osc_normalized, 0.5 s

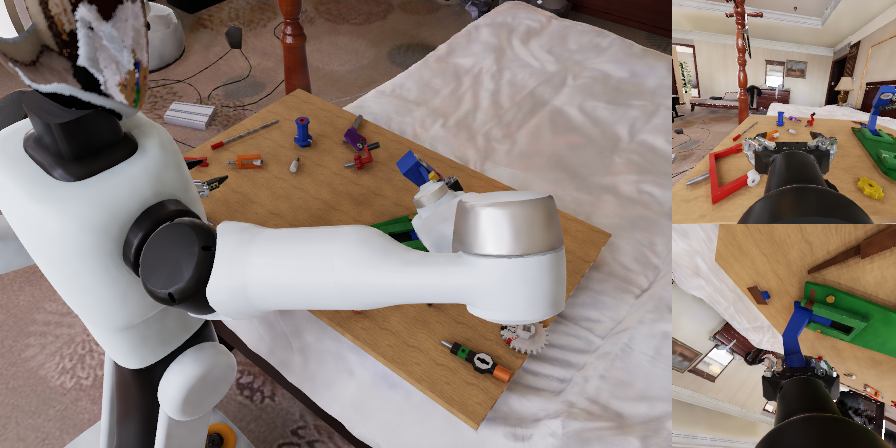R 581 -163 258, 71 50 -49, -70 49 -51, 47. L 340 286 198, 99 -3 -13, -2 -100 9, 101. Camera -198 -616 1003, 52 49 -70, 69 -72 0

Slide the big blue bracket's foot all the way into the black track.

[-0.018, 0.030, 0.066, 0.000, -0.026, -0.009, 0.97, 0.000, 0.000, 0.000, 0.000, 0.000, 0.000, -1.00]
